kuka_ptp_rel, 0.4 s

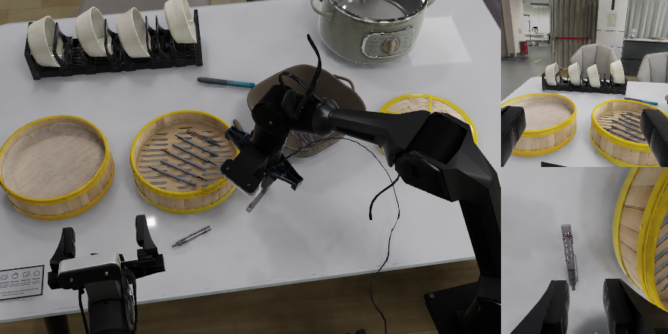R joints 42 121 -98 -3 58 -81, 334 25 69, 12 9 -99, 74 66 15, 23. L joints -3 3 0 2 3 -6, 182 290 202, 100 0 2, 0 -100 1, 90. Camera -298 165 966, 59 -12 -80, -18 -98 1

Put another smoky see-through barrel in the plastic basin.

R: PTP_REL {A1 -0.07, A2 0.97, A3 0.75, A4 0.34, A5 -1.30, A6 -1.22}
R: GRIP(23.8)
